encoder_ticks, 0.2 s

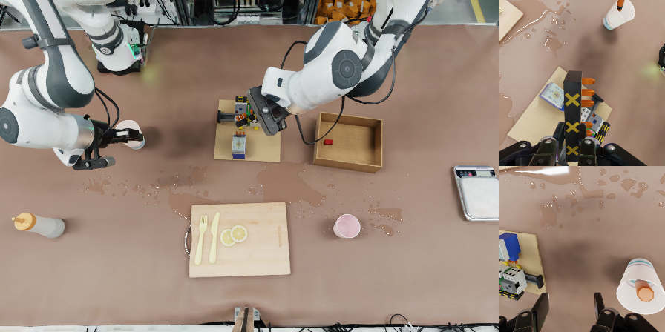R joints -1 8 11 -119 24 110 -2, 466 -341 223, -33 35 -88, -4 -93 -36, 51. L joints -18 13 -24 -107 -28 123 32, 429 49 298, -22 -44 -87, -79 -45 42, 16. Camera 860 27 1056, -34 -1 -94, 0 100 -1
2041,2138,2171,692,2320,3299,2030,51,1849,2193,1775,835,1725,3447,2411,16

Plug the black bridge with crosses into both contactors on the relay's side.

2071,2193,2148,736,2132,3223,2145,52,1767,2220,1774,838,1938,3468,2360,0
